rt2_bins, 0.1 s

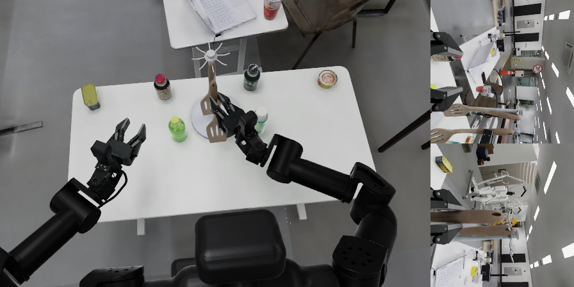R 560 -3 322, 87 49 3, 50 -87 -5, 21. L 493 255 324, 90 -43 -11, -43 -90 0, 48. Camera 57 33 1269, 35 -2 -94, -9 -100 -1

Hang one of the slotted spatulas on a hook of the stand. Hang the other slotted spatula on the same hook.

0 131 129 133 128 130 129 255 128 128 128 128 128 128 140
